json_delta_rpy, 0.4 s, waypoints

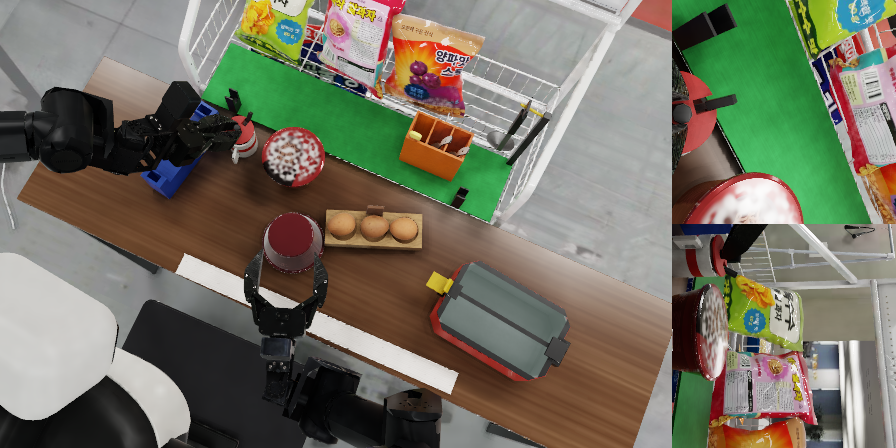R 360 -115 120, 95 33 0, 33 -95 0, 92. L 531 78 98, 61 -35 -71, -49 -87 1, 14. Camera 175 -279 1249, 22 9 -97, 39 -92 0

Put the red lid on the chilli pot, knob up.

{"right": {"position": {"x": 0.2, "y": 0.1, "z": 0.3}, "rotation": {"roll": 0.0, "pitch": 0.0, "yaw": -0.1}}, "left": {"position": {"x": -2.4, "y": -1.5, "z": -2.5}, "rotation": {"roll": -0.3, "pitch": 0.6, "yaw": 0.0}, "grip": 0.28}}
